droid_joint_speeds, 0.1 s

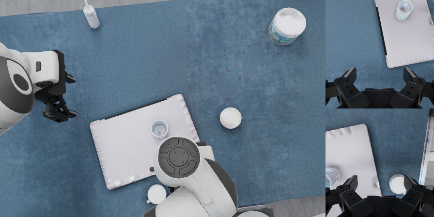R joints 26 -18 29 -175 24 158 74, 199 -38 87, 0 1 -100, -100 -4 0, 85. L joints 3 -12 -3 -153 -31 137 67, 406 200 174, 1 -34 -94, -100 -4 0, 85. Camera 142 -8 900, 28 -3 -96, -10 -99 0

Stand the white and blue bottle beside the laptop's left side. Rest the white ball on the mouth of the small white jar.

[-0.36, 0.01, -0.26, 0.03, -0.23, -0.02, -0.38, 0.00, 0.13, 0.10, 0.00, 0.19, 0.36, -0.02, -0.18, 0.00]
